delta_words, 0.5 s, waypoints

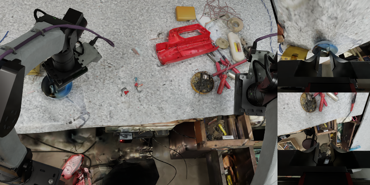R 367 665 220, 16 94 31, 99 -15 -7, 39. L -147 808 327, -1 100 -3, 60 -2 -80, 35. Camera 843, 12 93 35, 99 -13 0

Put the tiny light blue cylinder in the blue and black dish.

R right 0 open 1 L right 2 up 3 away 6 tipaway 2 close 1
